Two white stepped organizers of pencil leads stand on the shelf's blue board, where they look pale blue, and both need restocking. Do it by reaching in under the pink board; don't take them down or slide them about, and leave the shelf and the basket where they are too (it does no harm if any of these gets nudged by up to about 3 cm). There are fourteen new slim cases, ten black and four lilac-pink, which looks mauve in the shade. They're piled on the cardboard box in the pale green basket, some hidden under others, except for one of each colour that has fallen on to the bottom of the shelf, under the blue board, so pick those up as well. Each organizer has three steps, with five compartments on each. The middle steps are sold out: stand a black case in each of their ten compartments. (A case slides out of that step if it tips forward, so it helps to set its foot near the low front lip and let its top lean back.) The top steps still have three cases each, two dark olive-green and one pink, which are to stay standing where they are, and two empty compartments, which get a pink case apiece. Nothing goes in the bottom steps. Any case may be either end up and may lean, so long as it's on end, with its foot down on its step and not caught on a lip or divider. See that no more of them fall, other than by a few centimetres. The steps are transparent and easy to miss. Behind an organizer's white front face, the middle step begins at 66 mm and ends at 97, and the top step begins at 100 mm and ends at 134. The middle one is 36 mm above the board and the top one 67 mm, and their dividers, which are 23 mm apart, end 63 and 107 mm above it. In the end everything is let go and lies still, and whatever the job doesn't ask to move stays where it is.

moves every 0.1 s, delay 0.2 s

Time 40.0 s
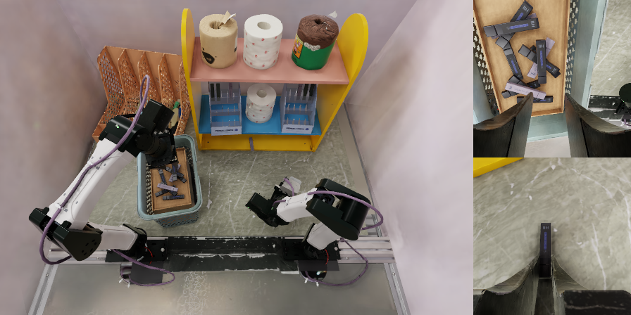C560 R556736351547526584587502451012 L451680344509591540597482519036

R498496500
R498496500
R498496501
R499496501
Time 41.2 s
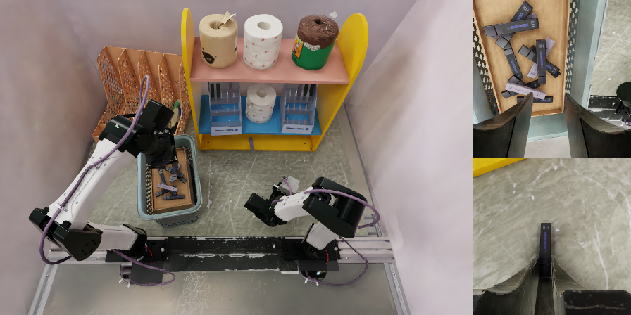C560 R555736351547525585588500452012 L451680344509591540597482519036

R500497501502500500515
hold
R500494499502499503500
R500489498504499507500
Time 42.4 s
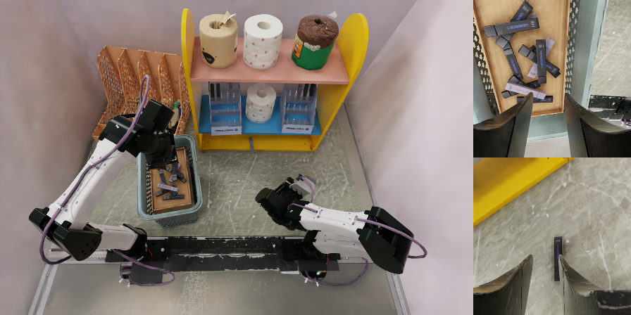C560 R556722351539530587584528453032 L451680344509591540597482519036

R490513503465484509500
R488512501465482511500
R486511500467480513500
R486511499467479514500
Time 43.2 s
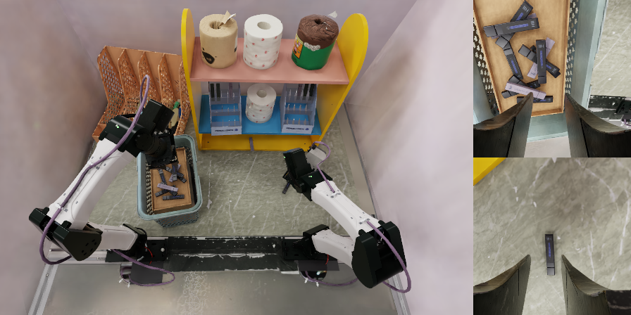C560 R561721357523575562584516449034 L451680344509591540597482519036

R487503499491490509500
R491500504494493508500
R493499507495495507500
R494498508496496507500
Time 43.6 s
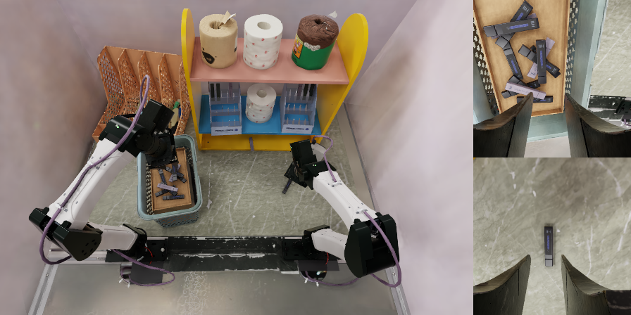C560 R560722357515584553587514452034 L451680344509591540597482519036

R492499507497496506500
R491500505498496506500
R490501504498496506500
R490501504498496506500
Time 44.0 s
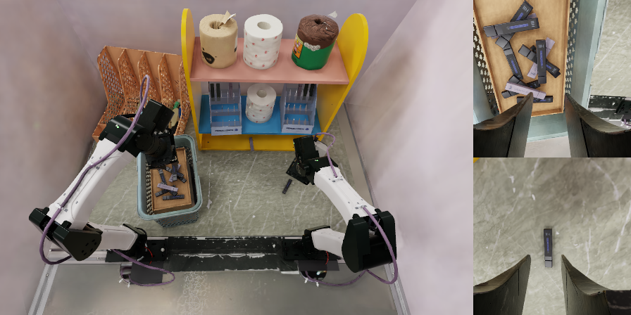C560 R561721358515585550586514451034 L451680344509591540597482519036

R490501504499496506500
R490501504499496506500
R491501504499496505500
R492500504500497504500
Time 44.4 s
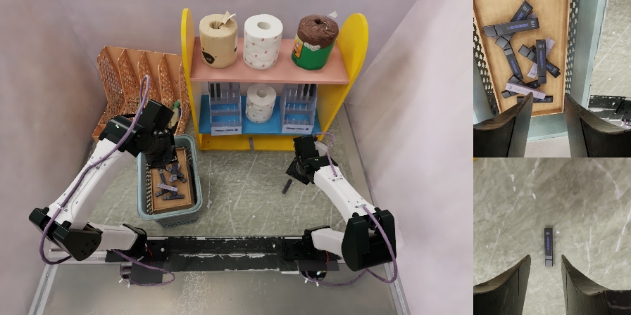C560 R561721358513586549587514452034 L451680344509591540597482519036

R495499504501498503500
R497498503
R499498503
R500498502
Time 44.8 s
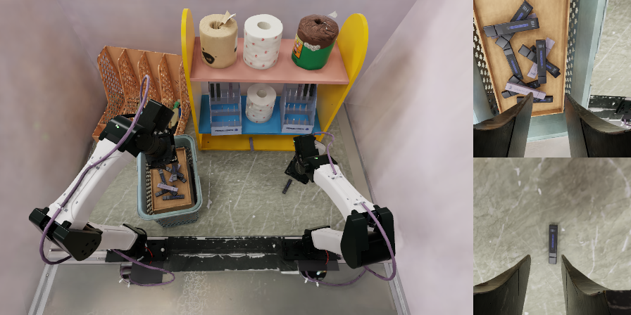C560 R559721358509587548587516454034 L451680344509591540597482519036

R500499502
hold
hold
hold
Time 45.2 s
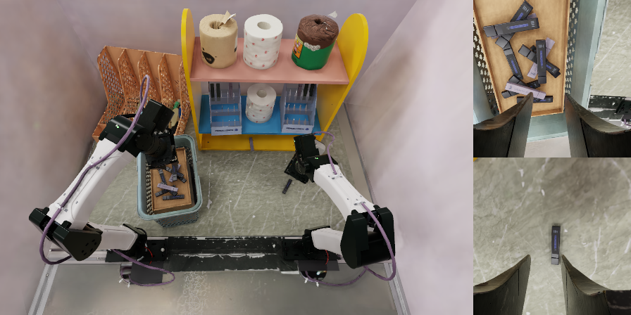C560 R559721359508587549587518455034 L451680344509591540597482519036

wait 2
R502507500497501499500
R502514500493501498500
R502524501488501497500
R502529501486501496500
R502526501487501497500
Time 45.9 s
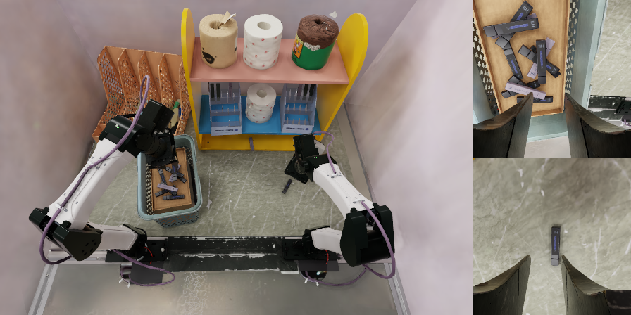C560 R559722359508587548587517454034 L451680344509591540597482519036

R503521501490501497500
R503517501492501498500
R502514501493501498500
R502512500494501498500
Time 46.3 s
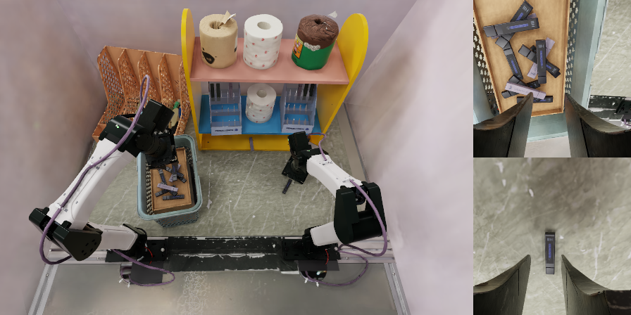C560 R559731360511593535588507452034 L451680344509591540597482519036

R502511500495501498500
R502511500495501498500
R502510499495501498500
R502509499495501498500
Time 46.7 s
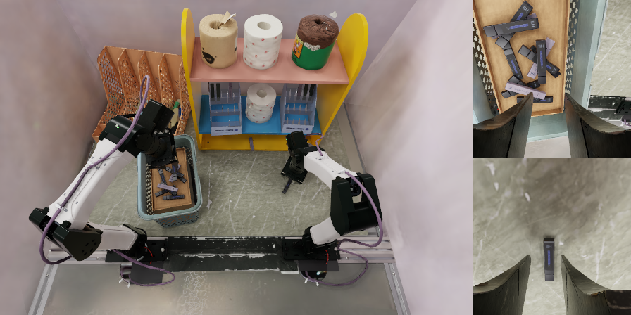C560 R559734360512594530588504452034 L451680344509591540597482519036

R502508499495501498500
R502506499496501499500
R502505498497501499500
R503504497
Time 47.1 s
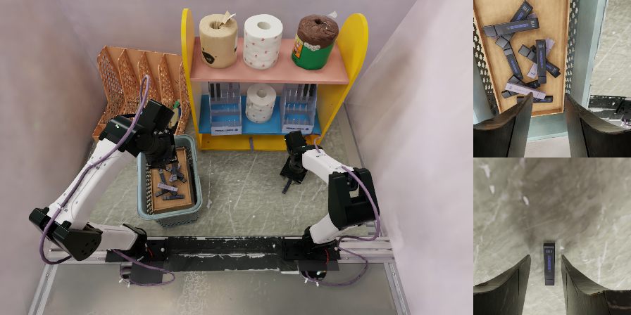C560 R559736360513595528588502452034 L451680344509591540597482519036

R503503497
R503503497
R503503496497501499500
R502503496
R502503496
R501501497
R501500497
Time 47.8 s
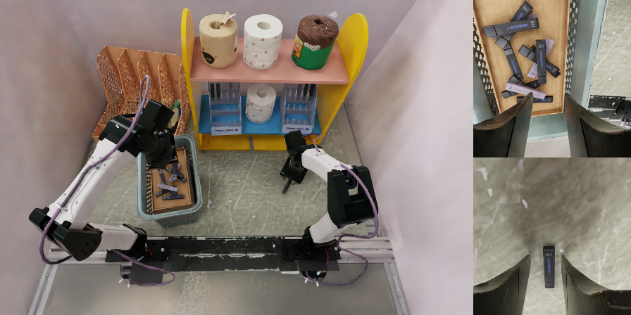C560 R559737361513596526587501452034 L451680344509591540597482519036

R501500498
R501500498
hold
hold
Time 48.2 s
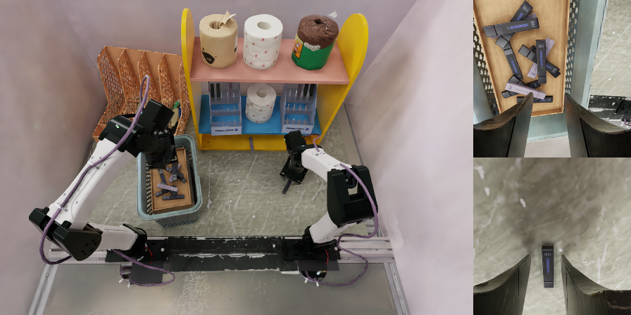C560 R559738360514596525587500451034 L451680344509591540597482519036

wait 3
R500502500
R500503500499500499500
R500503500
R500503501
hold
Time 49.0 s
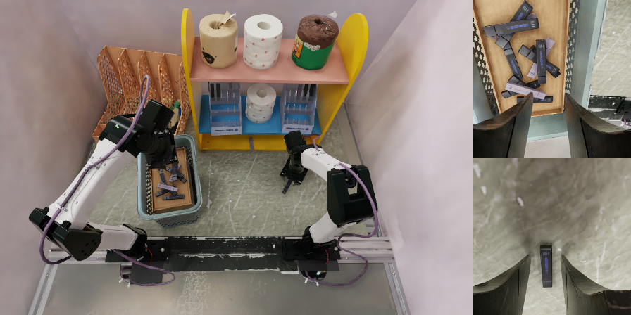C560 R559738360514596524587499451034 L451680344509591540597482519036

hold
hold
hold
R500500500500500500472
R500500500500500500472
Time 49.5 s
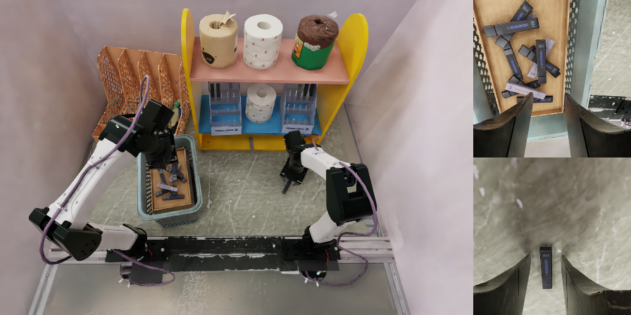C560 R559738360515596523587499451034 L451680344509591540597482519036

R500500500500500500481
R500500500501500500495
R500491501505500501495
R500482501509500501495
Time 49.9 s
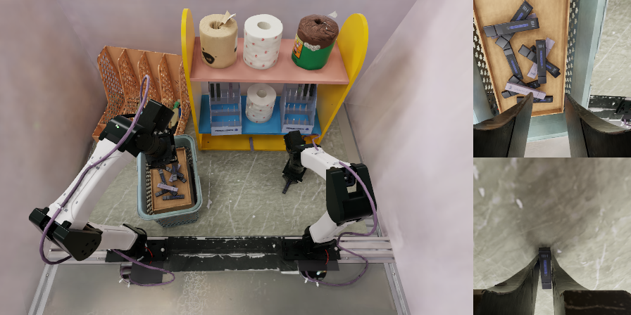C560 R559738360515596523587498451012 L451680344509591540597482519036

R499470504516498501490
R498461505522497501490
R493461508525494499490
R487466511526491497490
R482471514526489496490
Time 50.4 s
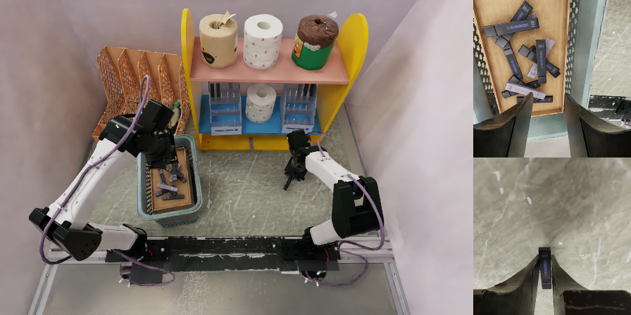C560 R560731361514593534587505451012 L451680344509591540597482519036

R482473515525489495490
R480469518526489495490
R478465521528489495490
R473460523529489495490
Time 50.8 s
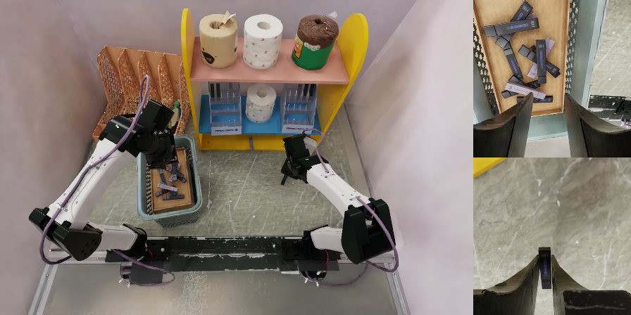C560 R554721364511581558592514463012 L451680344509591540597482519036

R471457524529490495490
R466451527529490496490
R462447528530491496490
R457440530530491497490
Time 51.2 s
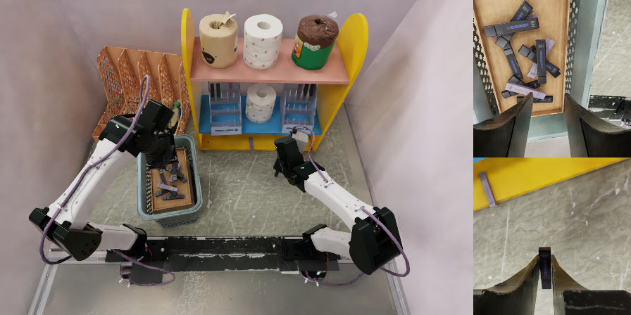C560 R545712368506564576596517479012 L451680344509591540597482519036

R453434533531492499490
R450429534531492500490
R449428533531493501490
R449427530531493501490
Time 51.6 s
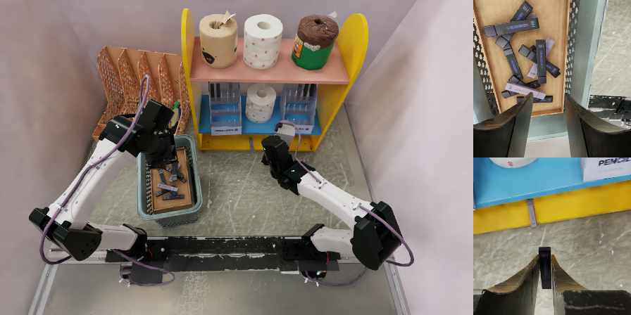C560 R534701374500547588598516492012 L451680344509591540597482519036

R448425528531493502490
R450426525532493502490
R452426523532493502490
R456431519532494502490
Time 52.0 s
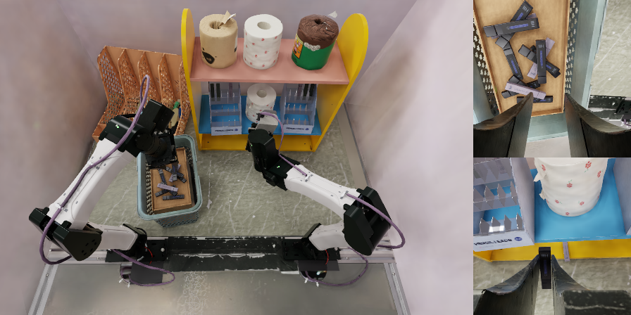C560 R516684383491522597599515506012 L451680344509591540597482519036

R460435516532495501490
R464443514530496501490
R467450513528497501490
R478458508522498502490
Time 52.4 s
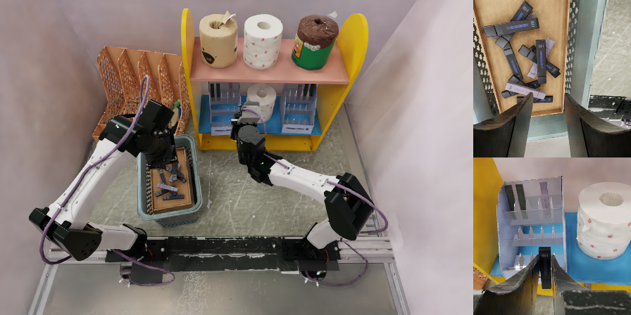C560 R502672390485499599598511515012 L451680344509591540597482519036

R487471508515499502490
R493480508510499501490
R494486510507499501490
R493493511505499500490
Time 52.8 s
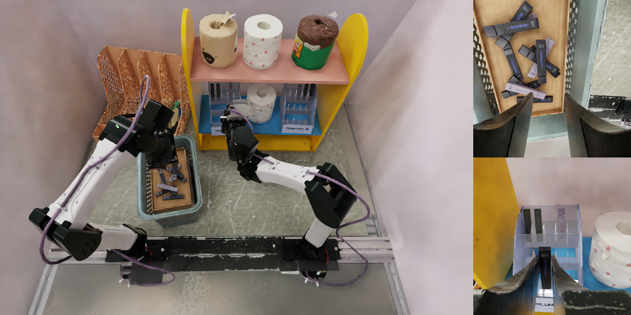C560 R495668394485485598598507517012 L451680344509591540597482519036

R495496509504499500490
R497494508504499501490
R498491507504499501490
R498489507504499501490
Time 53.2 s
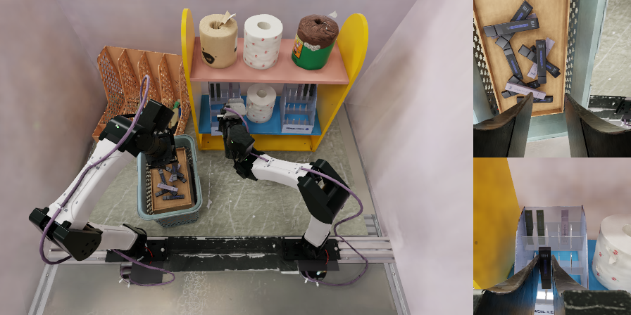C560 R493670397485485598599505516012 L451680344509591540597482519036

R498490508504499501490
R498493508504499501490
R499493506504499501490
R499491503504499501490
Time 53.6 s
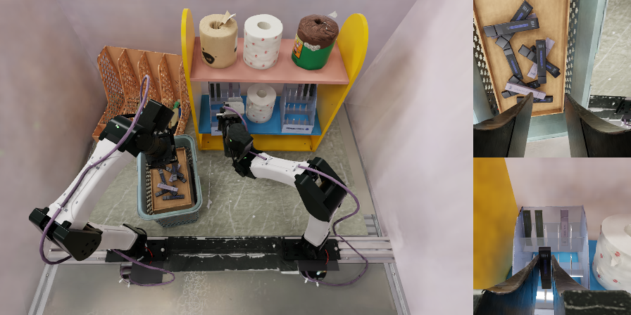C560 R493671399486485598599505515012 L451680344509591540597482519036

R499487501505498502490
R499485501505498502490
R499485501505498502490
R499485501505498502490
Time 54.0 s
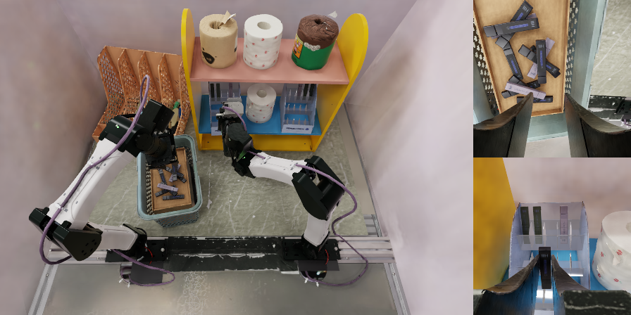C560 R493673400486486598599504514012 L451680344509591540597482519036

R499486500504498502490
R498490500503498501490
R497494499
R498496499
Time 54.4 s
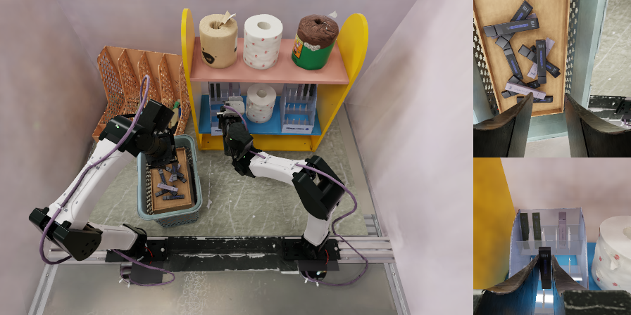C560 R493670400487483598599505514012 L451680344509591540597482519036

R498497499
hold
hold
hold
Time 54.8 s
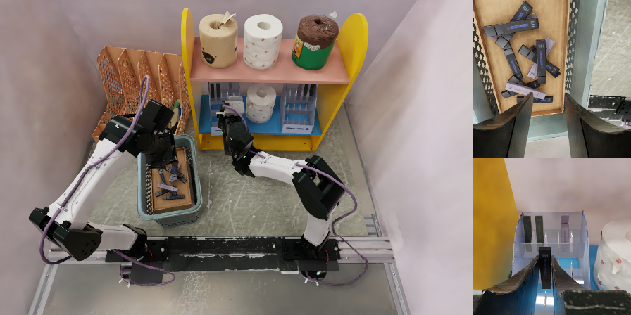C560 R492669400485482597599505516012 L451680344509591540597482519036

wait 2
R502500509500502501490 L499510498496500502500
R503499518500504501490 L499520496492500504500
R503502522500504501490 L499529496489500506500
R501511522499504499490 L498535495487500507500
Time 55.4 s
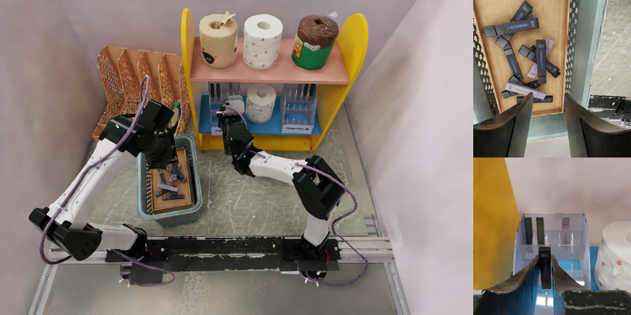C560 R492669401485481597599505516012 L451680344509591540597482519036

R498521518497503497490 L498533495487500507500
R496519512497502497490 L499522495491500505500
R497516510498502498490 L499518496493500504500
R499514509498502498490 L499516495493500504500
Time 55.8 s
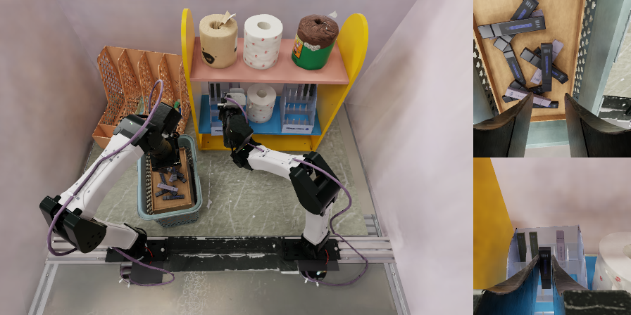C560 R493666407490479597599507512012 L451688344503596529597491521036

R499515510498502498490 L498517495493500504500
R499516511498502498490 L498518496493500504500
R499516510498502498490 L497517495493500504500
R499516510498502498490 L498516495493500504500
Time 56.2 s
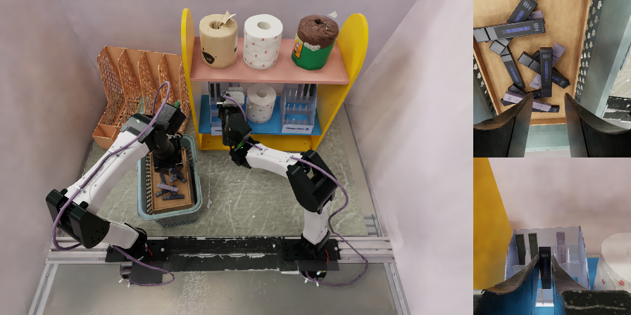C560 R493667409491479597599507511012 L451692344501597524598494521036

R499515508498501498490 L498514495494500503500
R499514506 L498512496495500503500
R498513504 L499509497496500502500
R497513503 L499507497497500502500
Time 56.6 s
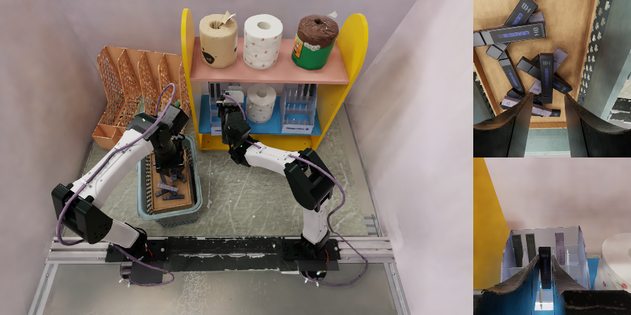C560 R493668411491479597599507510012 L451694344499598521598497521036

R497513503 L499506497497500502500
R497513503 L498505497
R498511502 L498505497
R499506501 L498504497
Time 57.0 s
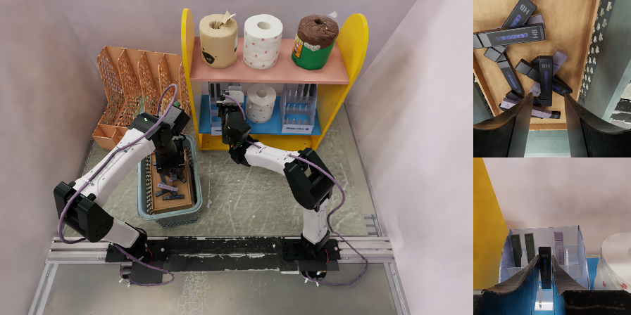C560 R493669411492480598599506510012 L451695344498598520598498521036

L498504497
L498504497
L498504497
L498503496
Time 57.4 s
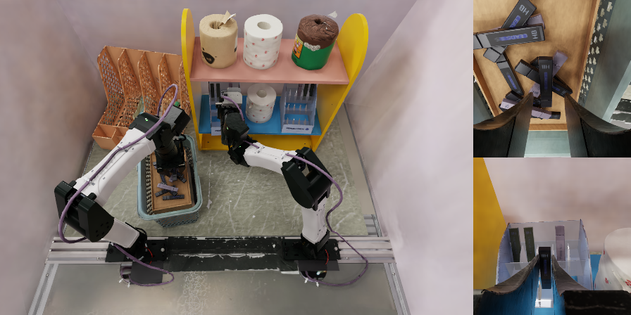C560 R493672412491481598599505510012 L451696344498598519598498521036

L498502497
L499501498
L499500498
hold
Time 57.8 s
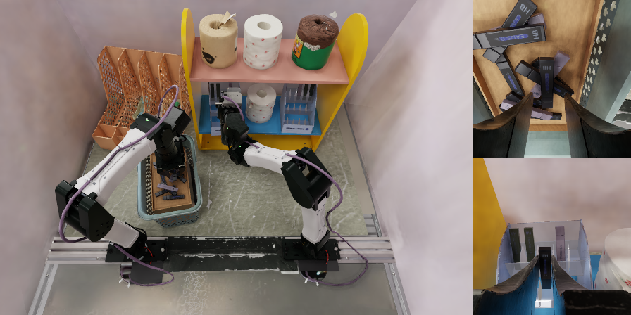C560 R493671412491481598599505510012 L451696344497598518598499521036

hold
R500506500499500499490 L499500499500499500472
R499512501498500498490 L499500500500500500472
R498519502496500497490 L499500500500500500481
R497525503494500495490 L500500500500500500495
R497530503493500494490 L500493500503500498495
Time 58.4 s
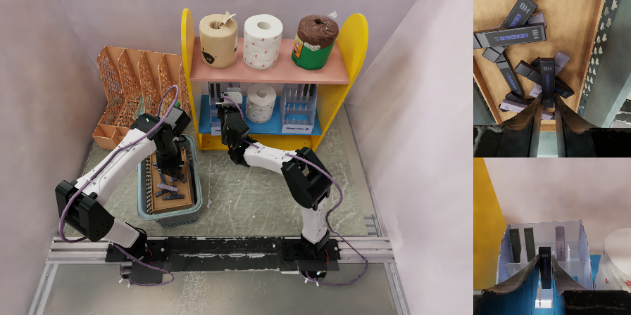C560 R493671412491481598599505510012 L451697343497598518598499521013

R497532503493500493490 L500486500506500497495
R498527502494500494490 L500480500508500495490
R499522501495500495490 L499475500510500494490
R499518500496500496490 L500473501511500494490
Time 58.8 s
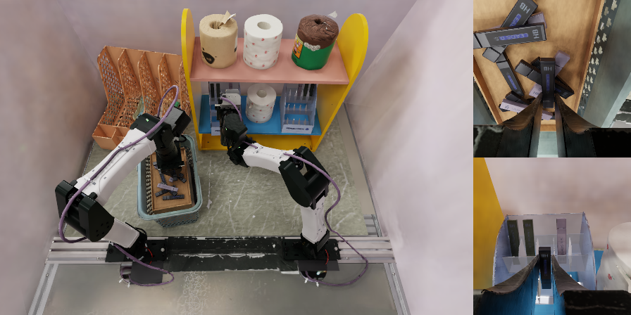C560 R492676413491484598599503510012 L451696343497598518598499521013

R500515500496500497490 L500474502510500494490
R500515500496500497490 L501478503509500495490
R500515500496500497490 L502478504509500495490
R500514500496500497490 L502478504509500495490
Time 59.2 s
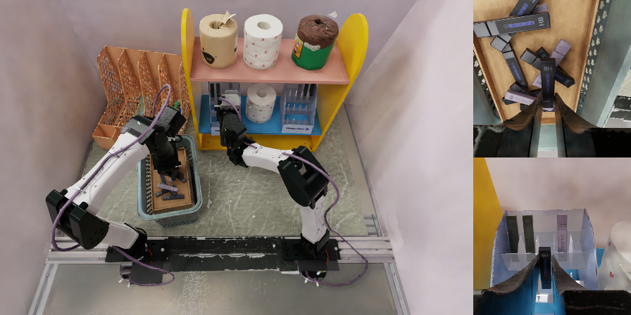C560 R492677413491485598600502510012 L450692342500597523598495521012

R500513500497500497490 L502476504509500495490
R500509500 L502475505510500494490
R500505499 L502478504509500495490
L502482504507500496490
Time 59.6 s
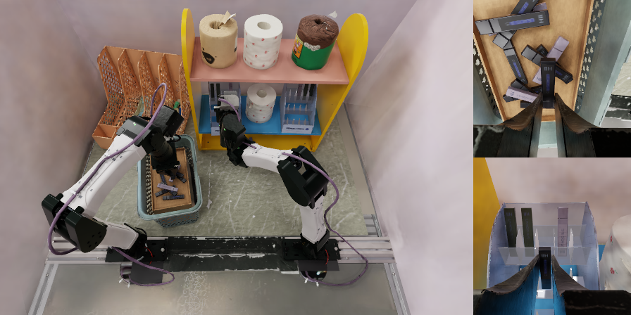C560 R492680413491487599600500510012 L450690342502596527598492521012

L502484504506500496490
R500497500 L502486505506500497490
R500497500 L502486504506500497490
R500497500 L502486505506500497490
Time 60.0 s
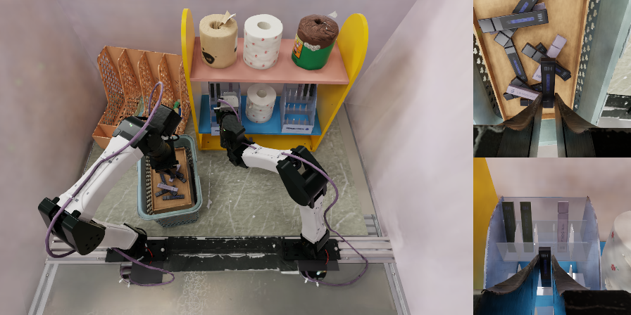C560 R492681413490489599600499510012 L450688342503596529597491520012

R500498500 L502487504505500497490
R500498500 L501491503504500498490
R500498500 L500496502
R500498500
